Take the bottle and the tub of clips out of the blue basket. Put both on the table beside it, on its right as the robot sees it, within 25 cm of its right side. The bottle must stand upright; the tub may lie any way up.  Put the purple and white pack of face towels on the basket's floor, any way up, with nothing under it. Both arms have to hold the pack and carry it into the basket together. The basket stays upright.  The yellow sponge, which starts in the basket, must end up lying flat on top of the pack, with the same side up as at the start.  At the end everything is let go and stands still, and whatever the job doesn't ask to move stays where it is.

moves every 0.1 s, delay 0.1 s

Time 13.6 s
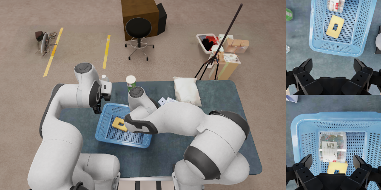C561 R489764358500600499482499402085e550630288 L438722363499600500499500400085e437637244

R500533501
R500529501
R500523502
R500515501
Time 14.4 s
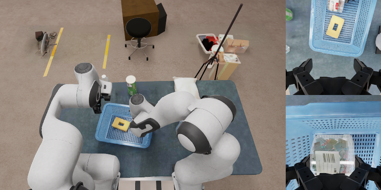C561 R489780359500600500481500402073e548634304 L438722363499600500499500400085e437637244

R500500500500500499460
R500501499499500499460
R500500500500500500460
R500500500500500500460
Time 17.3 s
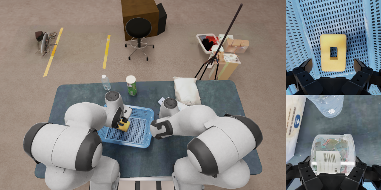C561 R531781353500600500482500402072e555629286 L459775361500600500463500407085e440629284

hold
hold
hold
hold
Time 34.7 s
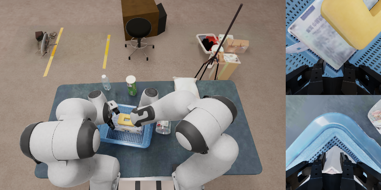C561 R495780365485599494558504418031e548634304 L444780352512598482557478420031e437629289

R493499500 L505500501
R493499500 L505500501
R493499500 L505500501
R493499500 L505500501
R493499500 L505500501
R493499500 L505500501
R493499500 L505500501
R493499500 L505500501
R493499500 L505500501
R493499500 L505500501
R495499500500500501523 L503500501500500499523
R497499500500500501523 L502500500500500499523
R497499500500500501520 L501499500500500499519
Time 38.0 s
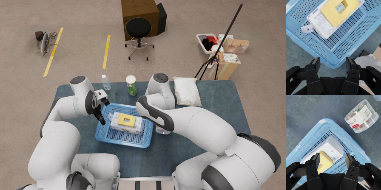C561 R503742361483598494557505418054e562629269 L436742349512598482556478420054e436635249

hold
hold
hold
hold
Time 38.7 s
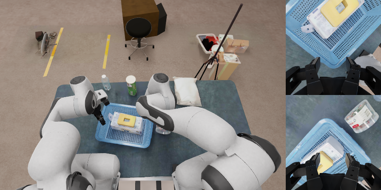C561 R503742361484598494557505418054e562629269 L436742349512598482556478420054e437635249

done
